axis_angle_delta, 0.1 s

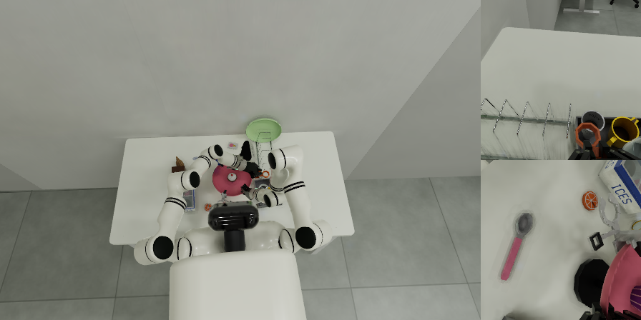R 323 -59 115, 43 32 -84, 67 51 54, 6. L 410 -143 143, 4 -63 -77, -100 -6 -1, 11. Camera -187 -10 1438, 46 -3 -89, -9 -100 -1

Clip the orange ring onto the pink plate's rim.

right position: 0.0 0.0 0.0; rotation: -0.39 -0.42 -0.82 0.1; gripper: 0.0
left position: -0.1 0.1 0.0; rotation: 0.33 -0.69 -0.64 1.3; gripper: 0.0
